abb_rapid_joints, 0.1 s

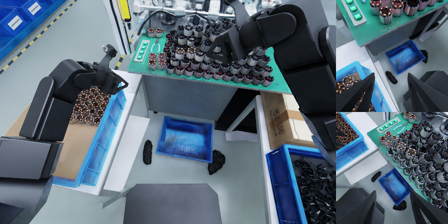R joints -39 29 32 -114 -48 -6 84, 568 -107 451, 51 44 -74, 66 -75 1, 53. L joints 19 -26 -10 92 38 -29 -66, 593 202 296, 51 -45 -73, -65 -76 0, 53. Torso joints 20. Base. Camera 218 27 717, 50 0 -87, 0 -100 0
T_ROB_R: MoveAbsJ [-38.5,28.6,31.7,-114.1,-47.7,-6.1,83.9], vmax, fine, tool0;
T_ROB_R: g_MoveTo 52.9;
T_ROB_L: MoveAbsJ [19.0,-25.5,-9.8,91.8,38.1,-29.4,-66.0], vmax, fine, tool0;
T_ROB_L: g_MoveTo 52.7;
Set_torso [20.0];
Set_base [0.0,0.0,0.0];

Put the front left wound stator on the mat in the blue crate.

T_ROB_R: g_MoveTo 52.8;
T_ROB_L: g_MoveTo 53.1;
Set_base [9.2,-2.5,-0.2];
